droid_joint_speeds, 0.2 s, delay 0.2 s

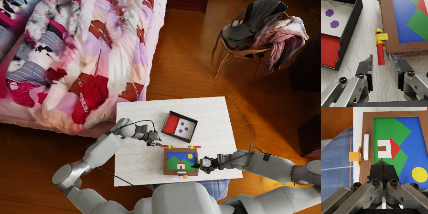R joints -109 -20 28 122 49 11 -23, 258 -140 151, 7 71 -70, 99 -10 0, 0. L joints 9 -43 37 -98 -20 28 62, 415 34 146, -7 -57 -82, -99 12 0, 23. Camera 49 49 1391, 44 -2 -90, -6 -100 -1

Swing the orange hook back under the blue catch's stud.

[-0.03, 0.06, -0.06, 0.11, -0.12, 0.01, 0.10, 1.00, 0.00, 0.00, 0.00, 0.00, 0.00, 0.00, 0.00, 0.76]
